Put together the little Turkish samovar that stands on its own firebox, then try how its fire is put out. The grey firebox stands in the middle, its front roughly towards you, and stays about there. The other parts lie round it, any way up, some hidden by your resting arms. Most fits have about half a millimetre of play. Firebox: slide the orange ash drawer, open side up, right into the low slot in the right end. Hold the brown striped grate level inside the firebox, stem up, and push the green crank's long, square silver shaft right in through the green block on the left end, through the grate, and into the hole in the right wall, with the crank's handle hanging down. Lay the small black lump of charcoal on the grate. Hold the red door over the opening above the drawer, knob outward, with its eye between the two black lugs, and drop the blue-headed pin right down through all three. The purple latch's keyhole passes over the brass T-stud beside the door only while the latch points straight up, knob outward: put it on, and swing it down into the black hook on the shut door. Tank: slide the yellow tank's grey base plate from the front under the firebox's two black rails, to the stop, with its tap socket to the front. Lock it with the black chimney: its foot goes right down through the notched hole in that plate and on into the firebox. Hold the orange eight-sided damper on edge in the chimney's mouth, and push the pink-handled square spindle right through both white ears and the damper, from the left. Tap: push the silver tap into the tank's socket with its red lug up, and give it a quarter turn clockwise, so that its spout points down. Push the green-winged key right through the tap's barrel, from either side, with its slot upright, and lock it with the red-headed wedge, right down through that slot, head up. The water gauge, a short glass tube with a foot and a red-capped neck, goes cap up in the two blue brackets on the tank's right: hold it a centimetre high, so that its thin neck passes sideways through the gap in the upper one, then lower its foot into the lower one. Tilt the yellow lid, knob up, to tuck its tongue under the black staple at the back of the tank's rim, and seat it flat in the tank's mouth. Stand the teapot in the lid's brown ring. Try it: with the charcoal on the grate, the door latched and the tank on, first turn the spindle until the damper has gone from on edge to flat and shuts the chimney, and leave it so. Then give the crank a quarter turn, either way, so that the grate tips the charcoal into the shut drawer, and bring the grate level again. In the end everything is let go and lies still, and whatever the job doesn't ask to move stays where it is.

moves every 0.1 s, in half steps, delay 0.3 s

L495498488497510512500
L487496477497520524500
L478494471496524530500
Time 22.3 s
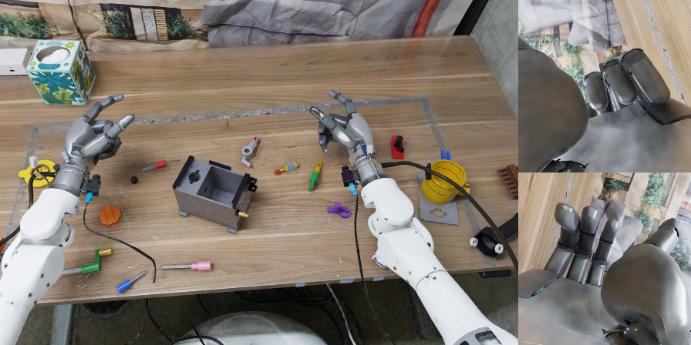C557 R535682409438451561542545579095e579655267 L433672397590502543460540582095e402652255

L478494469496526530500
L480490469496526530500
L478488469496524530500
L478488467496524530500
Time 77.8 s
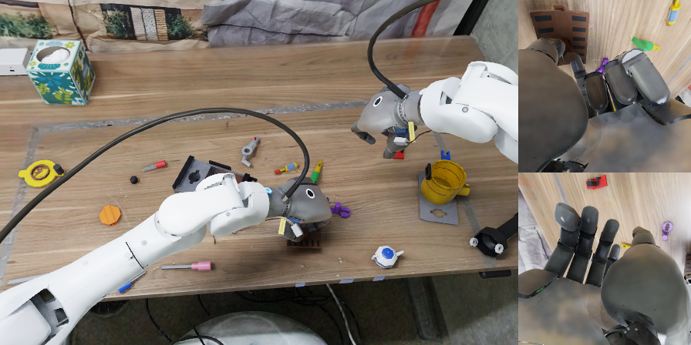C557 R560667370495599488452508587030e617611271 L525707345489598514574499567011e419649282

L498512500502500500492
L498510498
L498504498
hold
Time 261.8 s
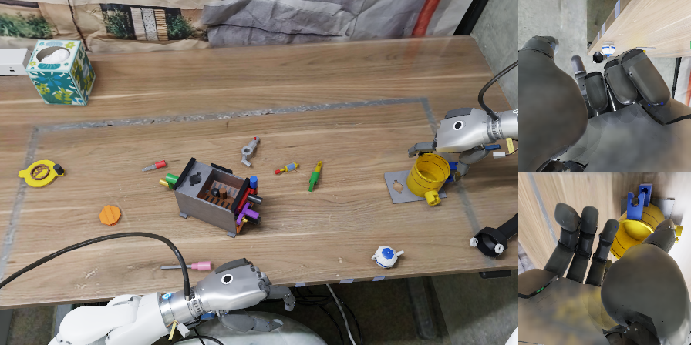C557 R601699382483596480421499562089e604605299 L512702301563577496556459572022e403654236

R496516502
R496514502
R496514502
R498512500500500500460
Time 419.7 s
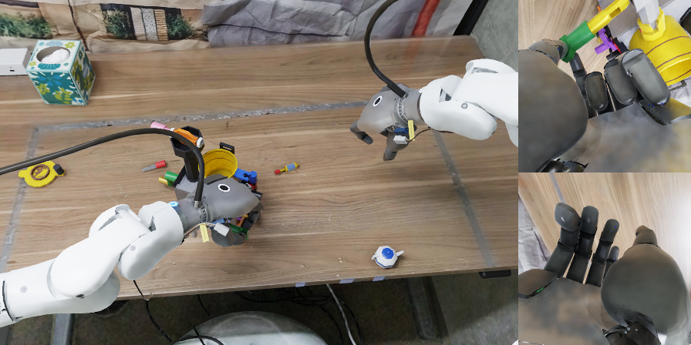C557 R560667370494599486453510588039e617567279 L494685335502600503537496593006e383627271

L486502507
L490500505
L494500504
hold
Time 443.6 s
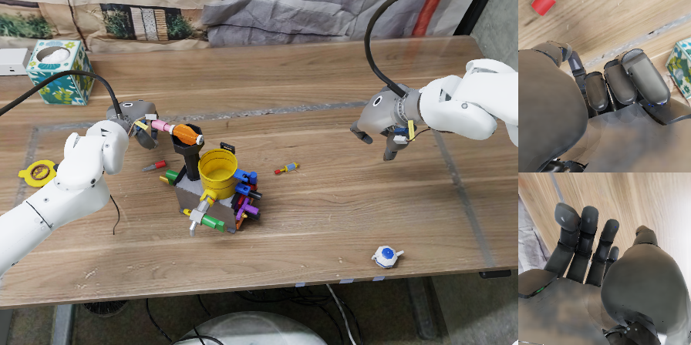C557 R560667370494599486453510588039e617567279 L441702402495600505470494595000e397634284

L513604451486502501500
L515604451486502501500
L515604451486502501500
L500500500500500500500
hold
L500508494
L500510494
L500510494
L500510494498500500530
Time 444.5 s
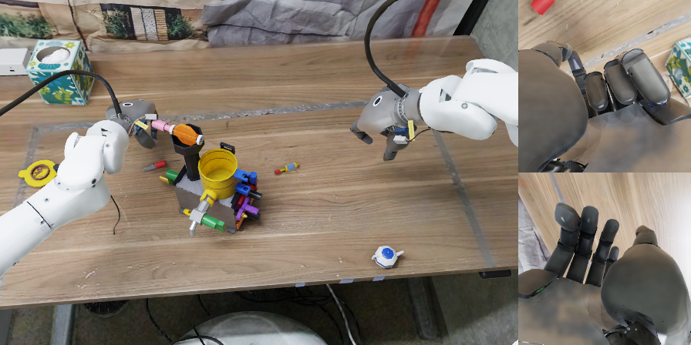C557 R560667370494599486453510588039e617567279 L441702403495600505470493595000e397634284

L499510492498500500530
L498510494498500500519
L498510494
L498510494
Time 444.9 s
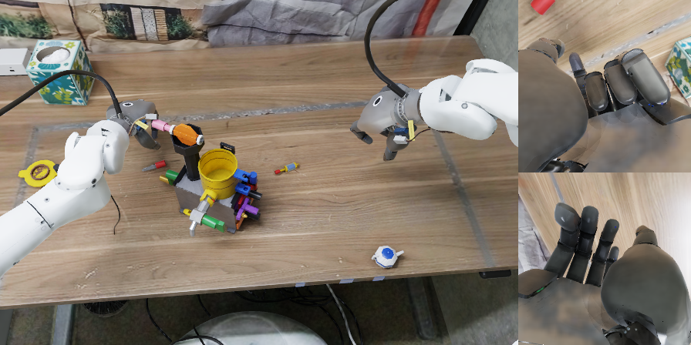C557 R560667370494599486453510588039e617567279 L441702403495600505470493595025e397634284

L498508494
L498508494
L498490494
L496470494
L496450498
L496436506
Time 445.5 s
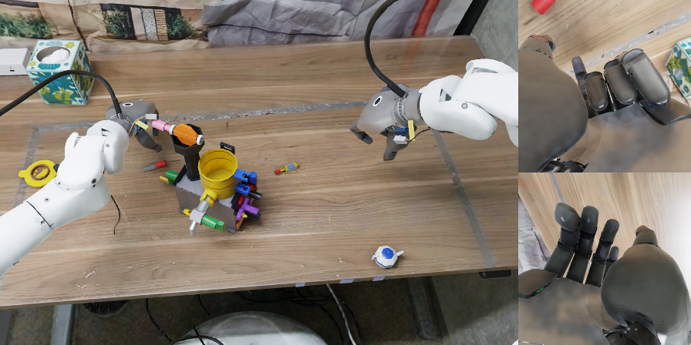C557 R560667370494599486453510588039e617567279 L441702402495600504470495595027e396633284

L496456508
L498478508
L496492504
L496494504
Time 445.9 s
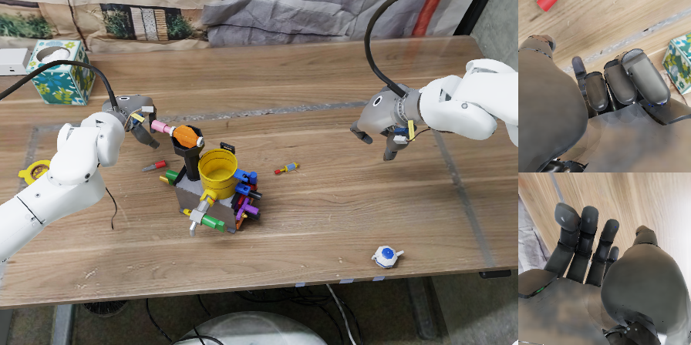C557 R560667371494599486453510588039e617567279 L441694401495600504470495595027e394631283

L496494504
L496494504
L498494504
L498494504
L500496502
hold
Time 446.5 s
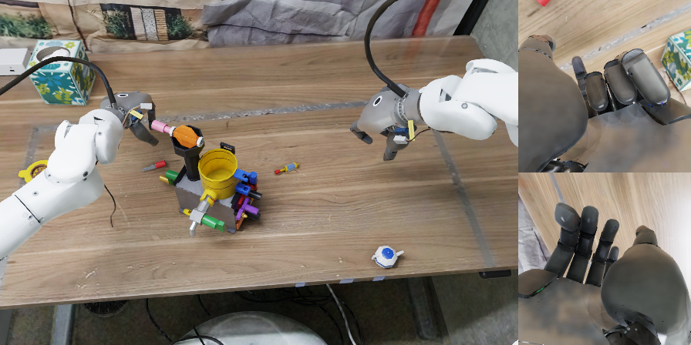C557 R560667371494599486453510588039e617567279 L441694401495600504470495595027e394631283

hold
hold
hold
L499520482496494498500
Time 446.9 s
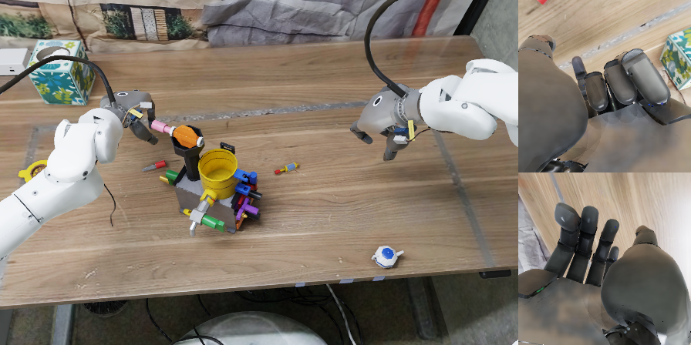C557 R560667371494599486453510588039e617567279 L441693401495600504470495595027e394631283

L500536468494490496500
L505546460492492494500
L508536468494494494500
L505530484496496496500
L506528492
L506528492
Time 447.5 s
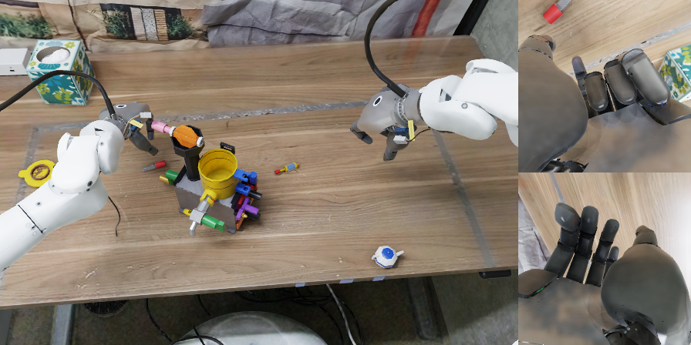C557 R560667371494599486453510588039e617567279 L440699396498600501464498593027e394633281

L504526492498498500500
L506524492
L504522494
L504522494498498498500
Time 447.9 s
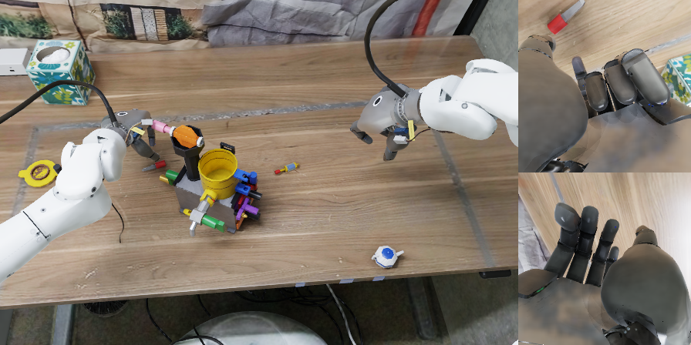C557 R560667371494599486453510588039e617567279 L440702396499600501463499593027e395635280

L504526492
L507524488
L507524484494500500500
L505524484494500500500
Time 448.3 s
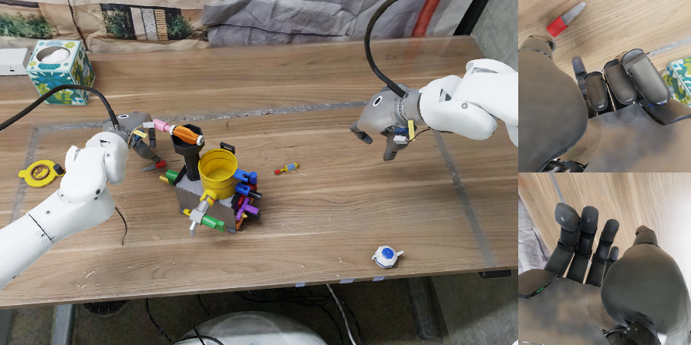C557 R560667371494599486453510588039e617567279 L441704397499600502461498592027e396636280

L505524484494502500500
L507522484494502500500
L505522482494500500500
L505524482494500500500
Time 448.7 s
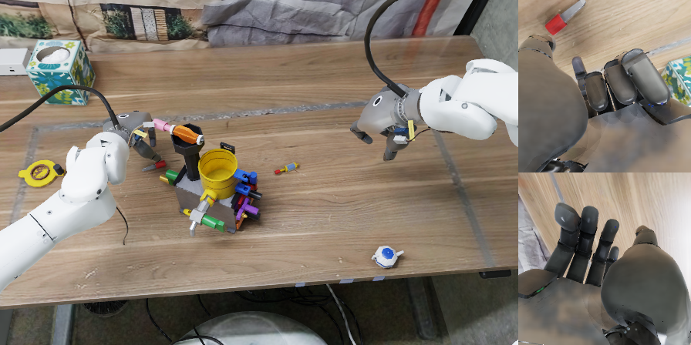C557 R560667371494599486453510588039e617567279 L441704397499600502461497592027e397636280

L505524484494500500500
L507522484494502500500
L507522484494502500500
L505522484494500500500
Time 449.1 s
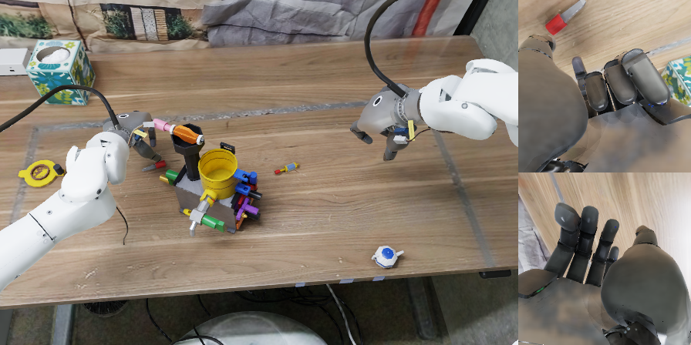C557 R560667371494599486453510588039e617567279 L441704397499600502461498592027e396636280

L505524484494500500500
L505524484494500500500
L505522484494502500500
L513508479490512503500
L520492475488520507500
L517502483492516505500
L512512495498508502500
L504520496
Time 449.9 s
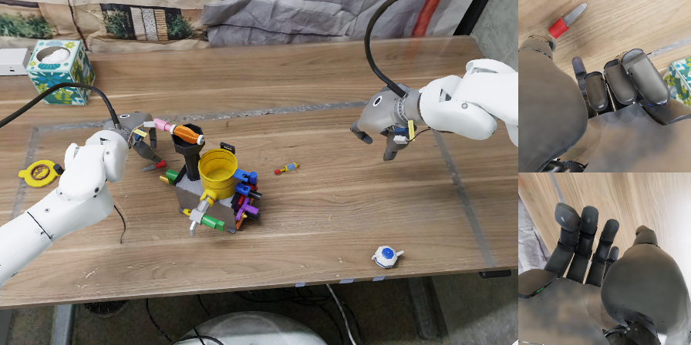C557 R560667371494599486453510588039e617567279 L441704394497600497467501594027e396635281

L504520496498502502500
L504524494
L507530490
L507532486494502500500
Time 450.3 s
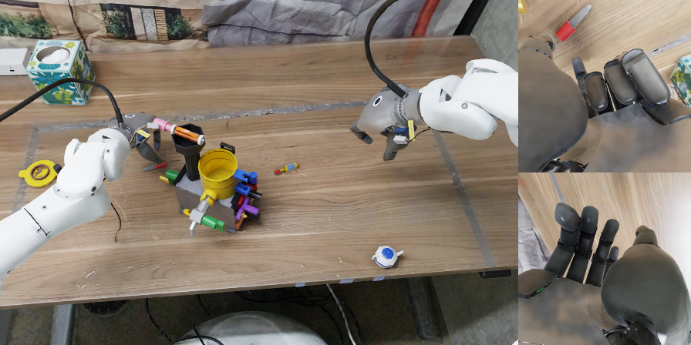C557 R560667371494599486453510588039e617567279 L442704395495600498470500595027e395634282

L505532480492502499500
L505532478492502499500
L503530478492502501500
L503528480492500501500
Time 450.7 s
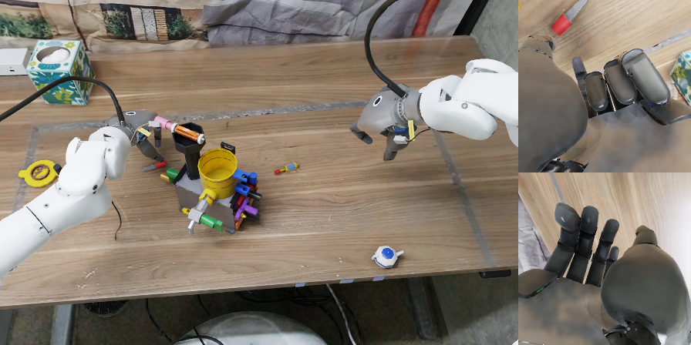C557 R560667371494599486453510588039e617567279 L443705397495600499471499596027e396634282

L503528480494500500500
L505520484
L504508494
hold
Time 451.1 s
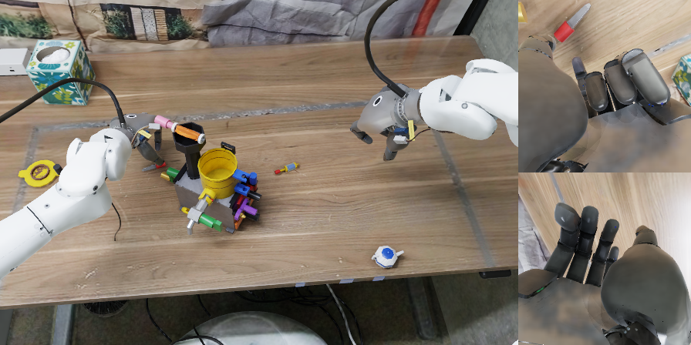C557 R560667371494599486453510588039e617567279 L443708394494600496471502596027e396634282

hold
hold
hold
L502516500
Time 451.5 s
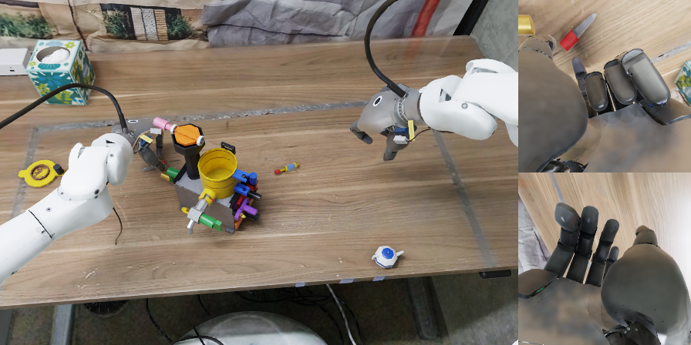C557 R560667371494599486453510588039e617567279 L443709394495600496471502596027e396635282

L502528500
L500534498
L500530496
L500526496
L500522498
L502520496
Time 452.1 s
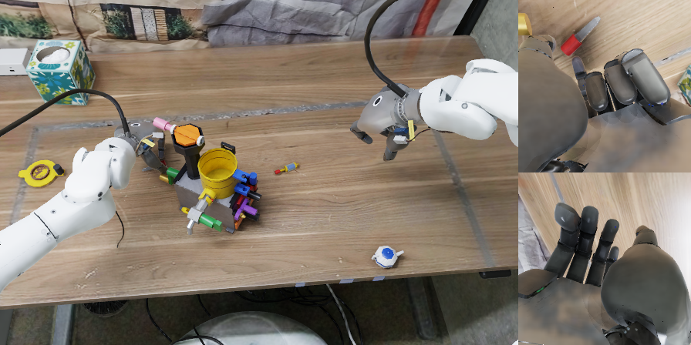C557 R560667371494599486453510588039e617567279 L444713394495600496471502596027e398636282

L502518496
L502518496
L502522494
L500500500500500500500
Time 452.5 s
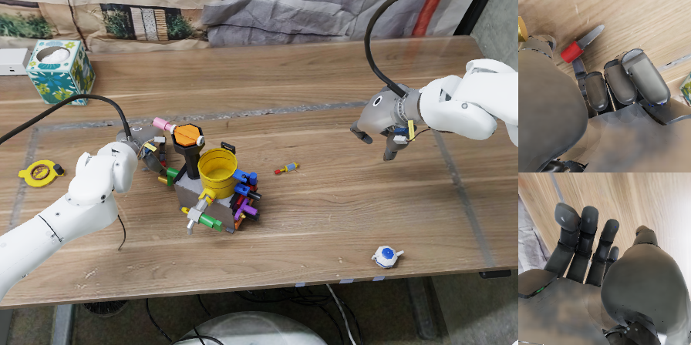C557 R560667371494599486453510588039e617567279 L444716395495600497471501596027e399637282

L500500500
L498498498
L498496498
L500496500
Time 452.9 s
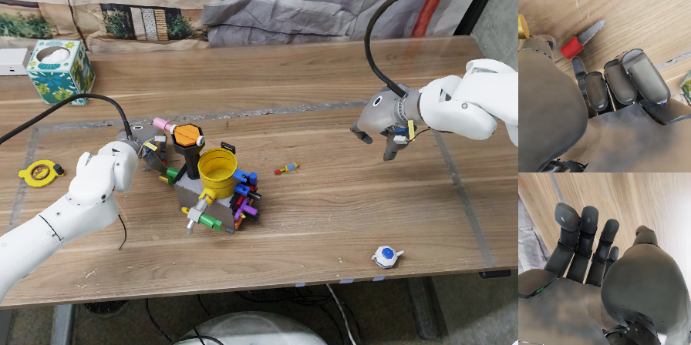C557 R560667371494599486453510588039e617567279 L444715395495600498471501596027e399637282

L496498502
L496498502
L494474502
L492452503
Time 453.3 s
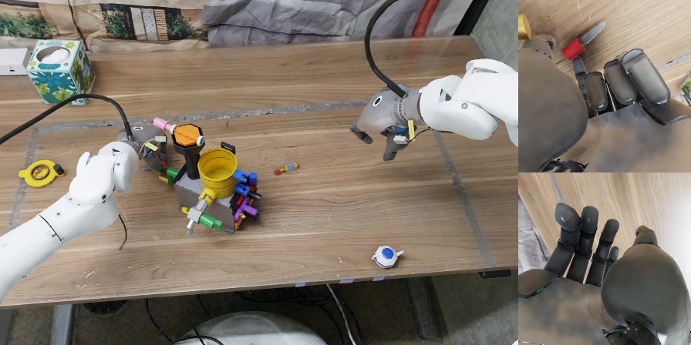C557 R560667371494599486453510588039e617567279 L444715395495600497471501596027e399637282

L489426509
L489414509
L494448508
L498486508502502500500
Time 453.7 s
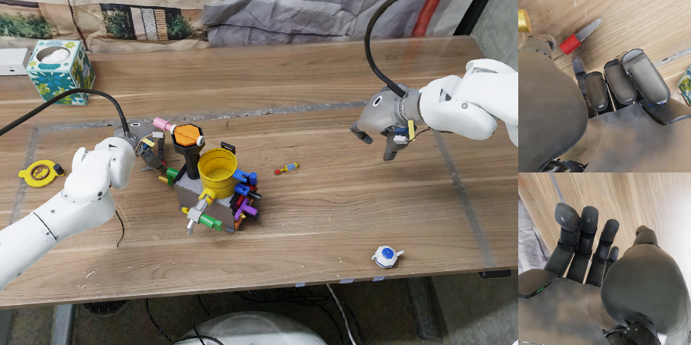C557 R560667371494599486453510588039e617567279 L443708394495600496471502596027e397635282

L500514500
L500516500
L502516500
L502518498
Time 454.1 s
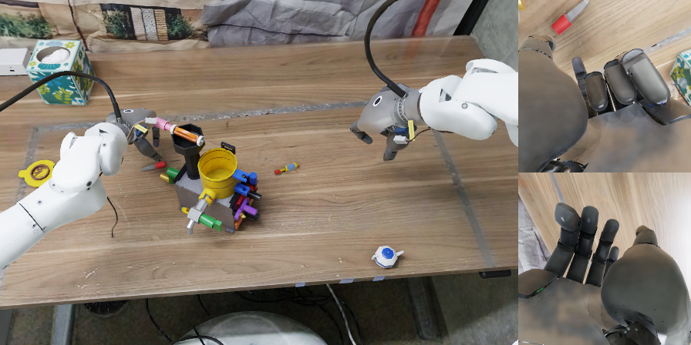C557 R560667371494599486453510588039e617567279 L442703396495600497472501596027e394633282

L500514498
L502508496
L502504496
L502504498
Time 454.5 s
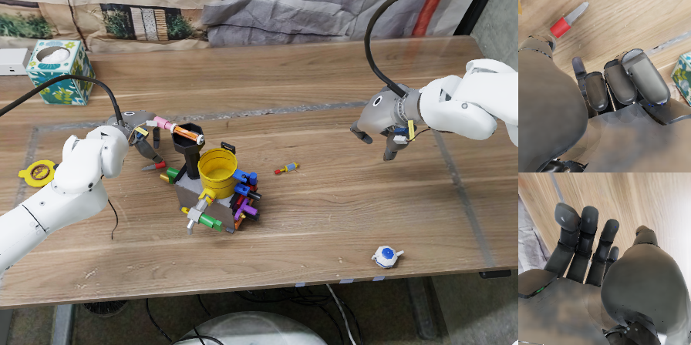C557 R560667371494599486453510588039e617567279 L442705396495600498472501596027e395633282

hold
hold
hold
hold
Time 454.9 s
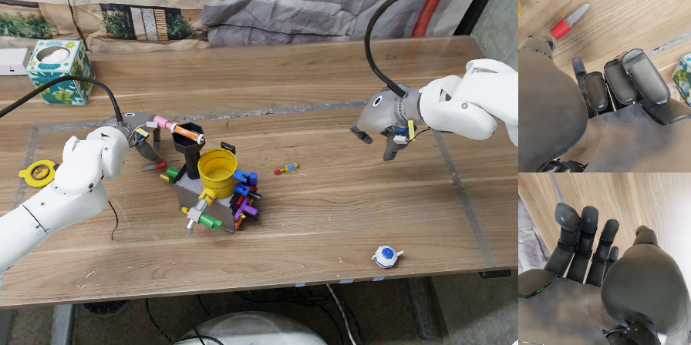C557 R560667371494599486453510588039e617567279 L442705396495600497472501596027e395633282

hold
hold
hold
hold
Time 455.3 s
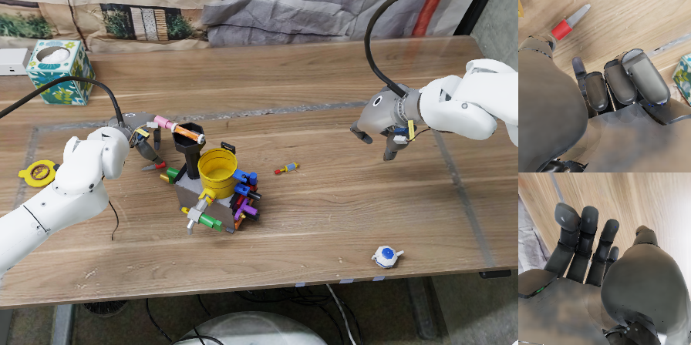C557 R560667371494599486453510588039e617567279 L442706396495600497472501596027e395633282

hold
L500516500
L500528498500502502500
L500534496498504502500
L500528498
L498520500500502500500
L500518500
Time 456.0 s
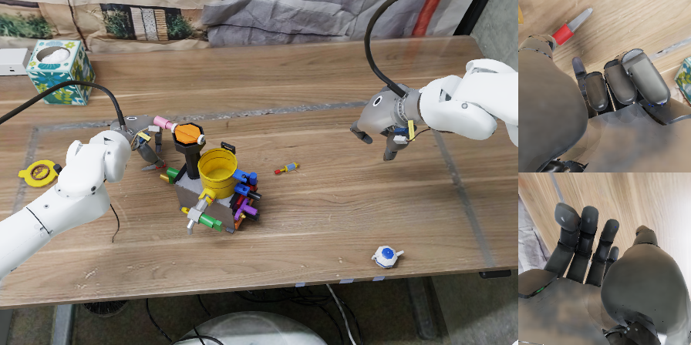C557 R560667371494599486453510588040e617567279 L443710395494600497473501596027e396634282

L498516500500502500500
L500514500
L498514500
L500514500500502500500
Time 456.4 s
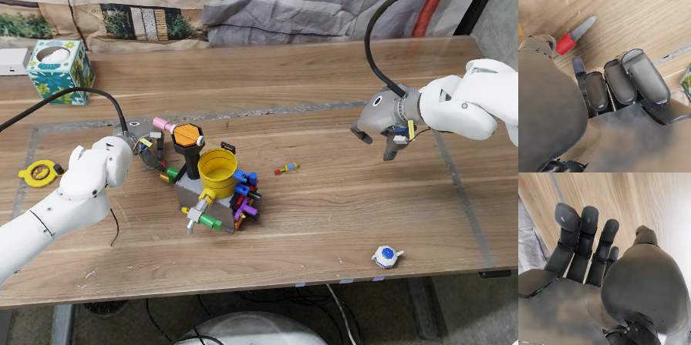C557 R560667371494599486453510588040e617567279 L443713396495600497475501597027e397635282

L500508498500502500471
L498502498500502502471
L500500500500500500491
L500500500500500500491
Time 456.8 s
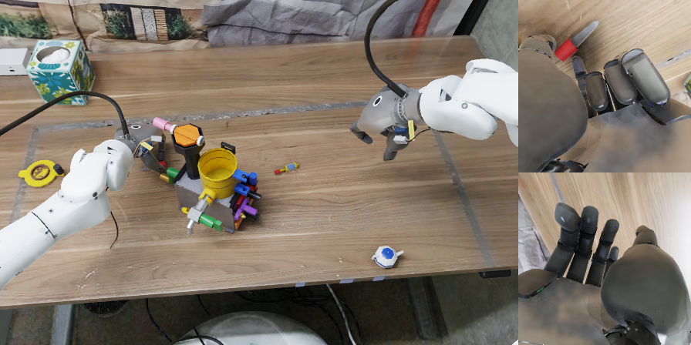C557 R560667371494599486453510588040e617567279 L443716395495600497476501597012e398636282

L500498500500500500491
L498498500
L498500500
L498500502
hold
R479486515506488498500 L498482502
R456472529510478499500 L498466502
R450468533512478501500 L500456506
R448472529512478501500 L504450498504500492491
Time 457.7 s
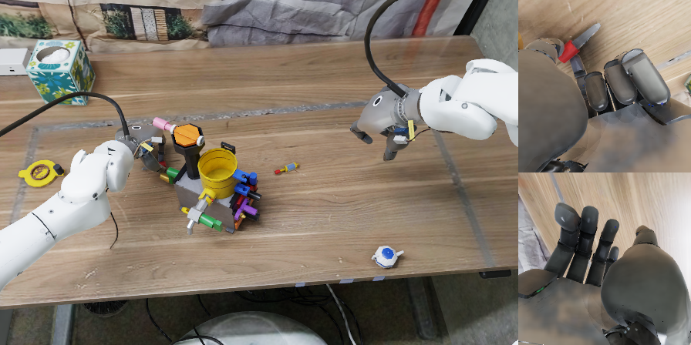C557 R558667371495599487451509587040e617566280 L443716395494600496476502597012e397635282

R440476524510476501500 L505448486505500484491
R440478522508476501500 L501454482505498484491
R439482518508476502500 L506454470507498480491
R435484514510476505500 L513450459508498474491
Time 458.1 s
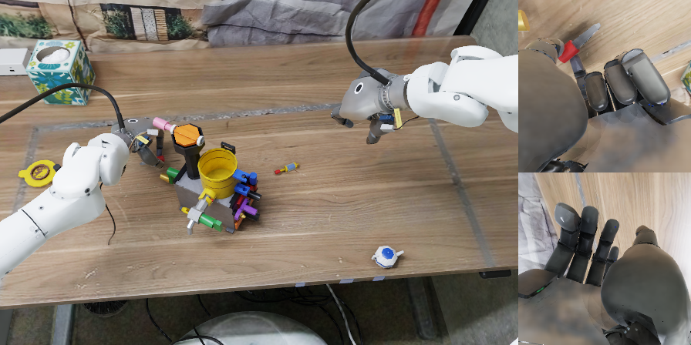C557 R547660377495600495437501578040e614563284 L443707394500600498476502597012e393634279

R435486510508476504500 L509452454507498476491
R434490506506476504500 L513450455507500476491
R430490504508476504500 L517448451507500476491
R428492499508476506500 L515448447507498476491
